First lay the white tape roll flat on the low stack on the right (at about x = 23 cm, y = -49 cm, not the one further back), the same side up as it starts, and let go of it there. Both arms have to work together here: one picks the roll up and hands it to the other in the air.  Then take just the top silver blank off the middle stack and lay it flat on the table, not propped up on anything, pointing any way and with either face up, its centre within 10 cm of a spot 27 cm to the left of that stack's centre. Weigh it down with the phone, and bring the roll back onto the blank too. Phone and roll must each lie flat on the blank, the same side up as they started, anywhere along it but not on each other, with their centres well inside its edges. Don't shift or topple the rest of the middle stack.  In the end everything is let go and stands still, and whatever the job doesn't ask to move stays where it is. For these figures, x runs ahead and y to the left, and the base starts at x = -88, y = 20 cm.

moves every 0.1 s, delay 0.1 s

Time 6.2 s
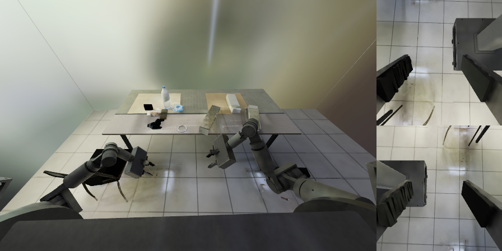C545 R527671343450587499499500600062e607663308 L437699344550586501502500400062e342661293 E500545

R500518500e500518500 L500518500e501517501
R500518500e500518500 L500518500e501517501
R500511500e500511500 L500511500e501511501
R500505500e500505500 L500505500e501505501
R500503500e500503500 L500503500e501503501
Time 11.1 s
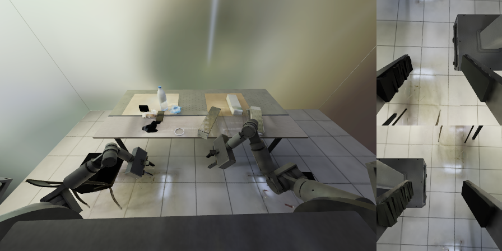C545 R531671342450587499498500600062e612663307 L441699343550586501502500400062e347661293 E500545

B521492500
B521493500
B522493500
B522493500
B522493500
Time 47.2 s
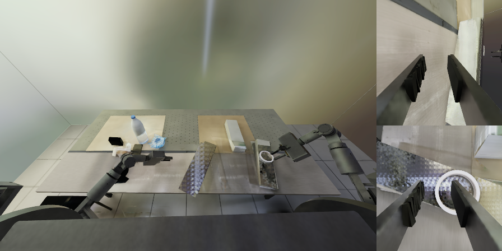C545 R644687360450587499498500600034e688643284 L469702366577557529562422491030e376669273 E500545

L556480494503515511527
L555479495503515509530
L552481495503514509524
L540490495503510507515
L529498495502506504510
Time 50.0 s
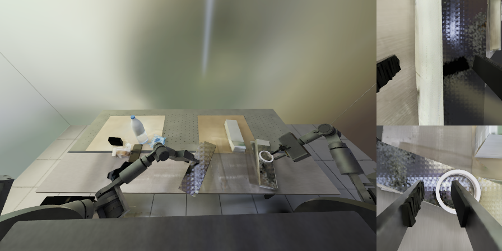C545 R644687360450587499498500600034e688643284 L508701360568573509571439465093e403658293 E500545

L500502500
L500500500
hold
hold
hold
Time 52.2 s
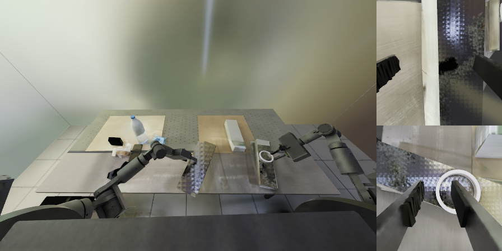C545 R644687360450587499498500600034e688643284 L504699361568573509571439465094e400659294 E500545

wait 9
L499500500498500495495
L497499501495500490495
L494500501493500487489
L493499502491500484490
L495497501490499482486
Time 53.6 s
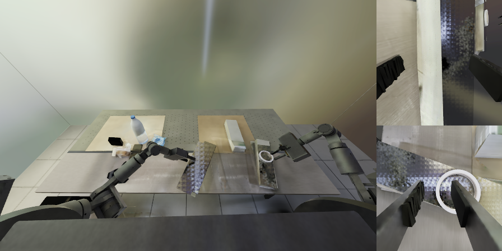C545 R644687360450587499498500600034e688643284 L503698361582558502556422472081e396660293 E500545

L498494500490499481488
L501495499492500485490
L503495500494500489493
L505491498493500487487
L507488497492500484489
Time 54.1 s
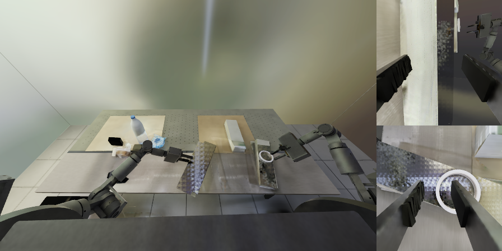C545 R644687360450587499498500600034e688643284 L504694361595530496529406486056e394661293 E500545

L506490498494499488492
L504493499496499492494
L502497499498500496500
hold
hold
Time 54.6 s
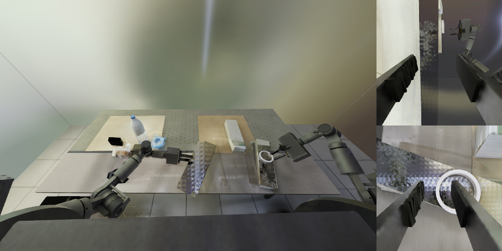C545 R644687360450587499498500600034e688643284 L505691360598517495516402492049e397661293 E500545

hold
L500500500500500500460
L500500500500500500460
L500501500500500500477
L500501500500500500489
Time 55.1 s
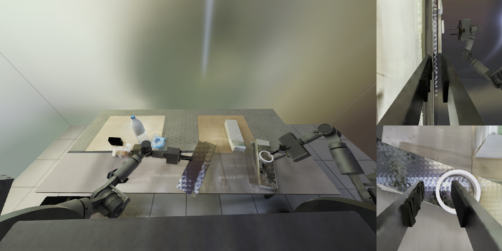C545 R644687360450587499498500600034e688643284 L505691360598517495516402492002e397661293 E500545

hold
hold
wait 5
L496490502
L491480505499500499499
L478479507499498500499
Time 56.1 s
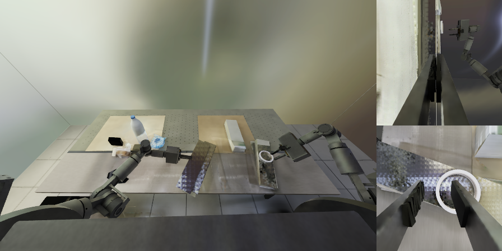C545 R644687360450587499498500600034e688643284 L504686361599516495515401493002e393662291 E500545

L467479509500495501499
L453490509500490501499
L442500510500486502499
L437504509500485503499
L436504509500485502499
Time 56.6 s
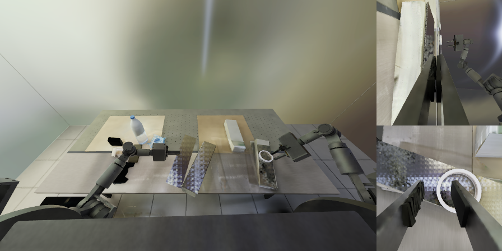C545 R644687360450587499498500600034e688643284 L480680366598518512519402495002e380667281 E500545

L447509507500486502499e479508463
L457513506500487502499e489506466
L475522503501493509499
L488532500501499518499
L497537500502500519499
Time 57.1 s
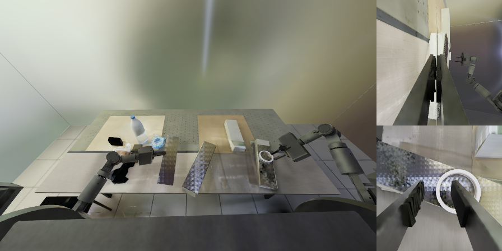C545 R644687360450587499498500600034e688643284 L458689369590529532531405499002e370670266 E500545

L503541499502500519499
L505532498500500514499
L504521499500500509499
L502510499501500504499
hold
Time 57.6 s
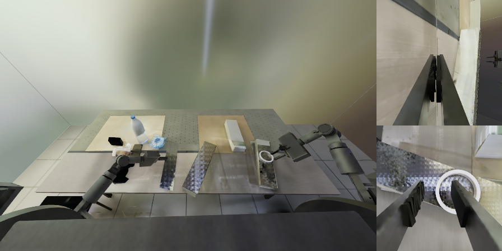C545 R644687360450587499498500600034e688643284 L458705369579552533556417497002e371670267 E500545

hold
hold
hold
L500501500500500500540
L500501500500500500540
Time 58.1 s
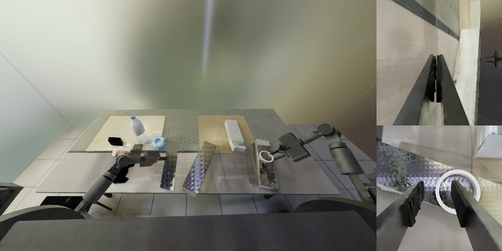C545 R644687360450587499498500600034e688643284 L458705369579552533556417497023e371670267 E500545

L500500500500500500527
L500500500500500500509
hold
hold
hold
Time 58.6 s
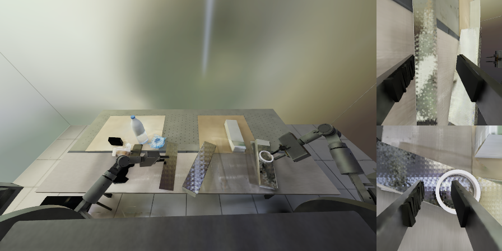C545 R644687360450587499498500600034e688643284 L458705369579552533556417497050e371670267 E500545

hold
L490501501
L479501501
L476497502
L477492502
L482482502
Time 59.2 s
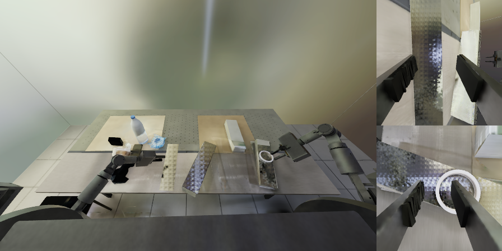C545 R644687360450587499498500600034e688643284 L450704369579551533556417497050e366670267 E500545

L487475501
L486476502
L484479503
L474485507500500511509
L464490510500499521509
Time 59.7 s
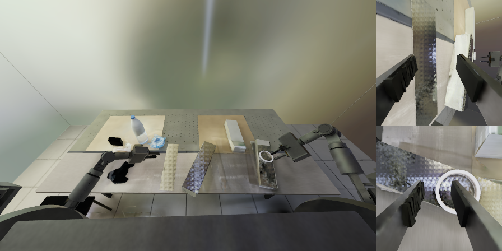C545 R644687360450587499498500600034e688643284 L441693370577555533559419497053e359668269 E500545

L468494511501499517506
L474500509501499513500
L468504510500499517510
L462505512500499521509
L453505516501498526514
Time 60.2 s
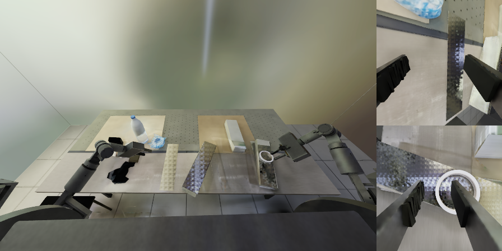C545 R644687360450587499498500600034e688643284 L420693375549581533586449499071e352663282 E500545

L446506517501498531512
L450505517501498528512
L456504515500499525509
L469503510500499518505e504494515
L481501508501499510500e504498507
